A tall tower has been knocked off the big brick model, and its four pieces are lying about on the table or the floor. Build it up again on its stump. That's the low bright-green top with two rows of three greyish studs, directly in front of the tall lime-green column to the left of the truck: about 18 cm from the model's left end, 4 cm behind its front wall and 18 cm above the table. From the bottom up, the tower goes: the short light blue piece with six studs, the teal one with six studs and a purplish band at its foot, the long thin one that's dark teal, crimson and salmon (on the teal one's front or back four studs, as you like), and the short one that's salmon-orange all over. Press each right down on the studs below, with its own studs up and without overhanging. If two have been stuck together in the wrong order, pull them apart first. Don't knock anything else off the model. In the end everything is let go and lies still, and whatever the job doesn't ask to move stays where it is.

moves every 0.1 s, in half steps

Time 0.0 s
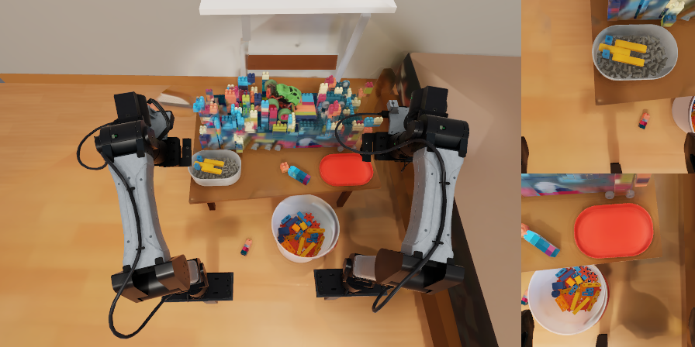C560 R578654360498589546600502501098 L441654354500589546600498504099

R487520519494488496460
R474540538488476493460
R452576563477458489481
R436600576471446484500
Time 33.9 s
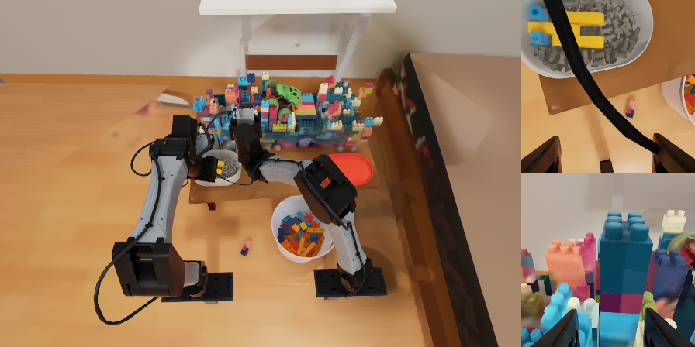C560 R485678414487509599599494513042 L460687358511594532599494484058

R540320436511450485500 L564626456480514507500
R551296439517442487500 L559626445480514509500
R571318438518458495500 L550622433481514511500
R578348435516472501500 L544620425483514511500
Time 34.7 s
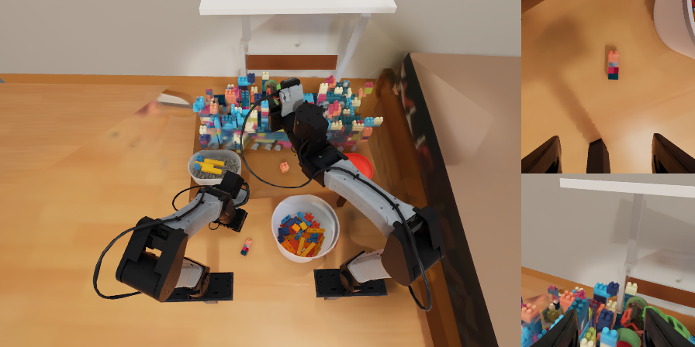C560 R511636394465502594593495535042 L477729334509599512593496463058

R662416459512554535500 L494622422489510515500
R672432456510558533500 L491630446493506512500
R678462454507552526500 L495636474495502510500
R678484454507546516500 L499638486493500510500
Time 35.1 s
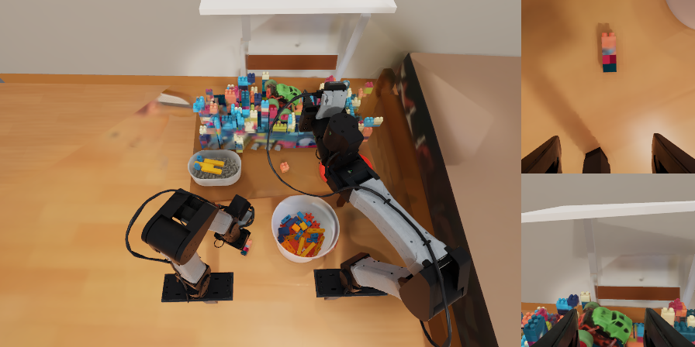C560 R536629386487496599599507514042 L479752328508599510591497459058

R654520459502532502500 L508638502495498510500
R624544467497518488500 L517638509495498510500
R583548475495504484500 L523626525498498508500
R557538479495498484500 L530616536
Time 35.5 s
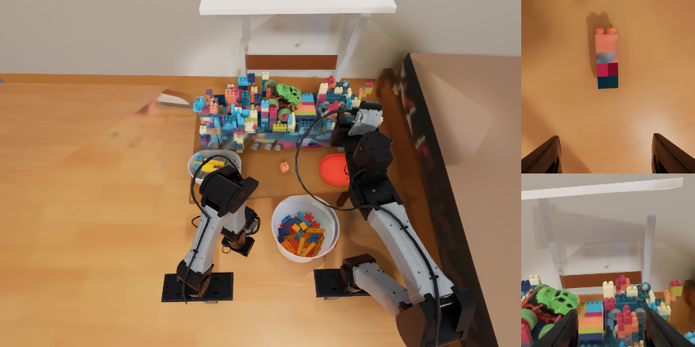C560 R557639381497502600600505503042 L481776329505600506591498459058

R531514484501496486500 L520592529
R521500487503498490500 L511574517
R514490493506500492500 L505548514
R514484495508504494500 L505532514
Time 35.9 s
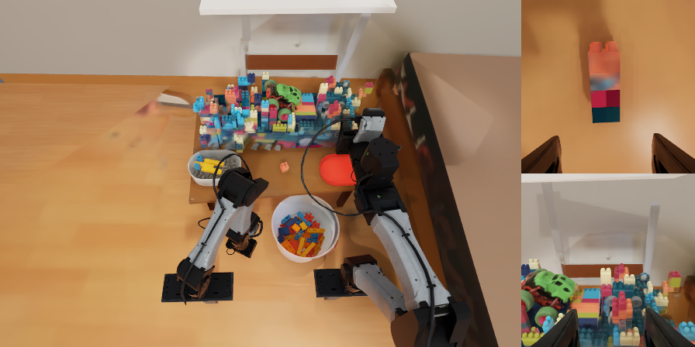C560 R558642379493505600600502507042 L483788330504600506592498460058

R514480497508506494500 L505516514
R516478499508508496500 L505508514
R516476499508508496500 L505504512
R518476499508510496500 L503504512
